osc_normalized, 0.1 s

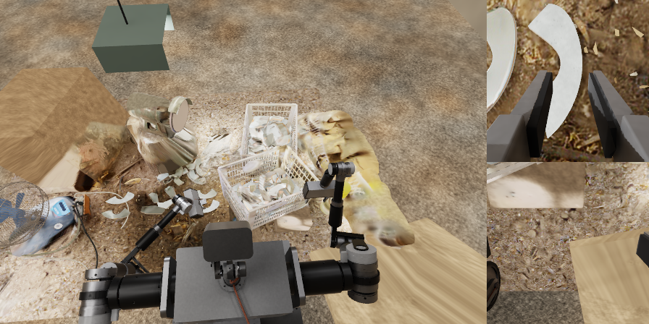R 387 -411 372, -4 1 -100, 0 -100 -1, 82. L 500 168 128, 23 -31 -92, -96 -24 -16, 20. Camera -108 -27 1576, 52 -3 -85, -7 -100 0

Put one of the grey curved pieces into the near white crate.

[0.000, 0.000, 0.000, 0.000, 0.000, 0.000, -1.00, 0.001, 0.023, -0.046, 0.029, -0.001, 0.023, -0.31]
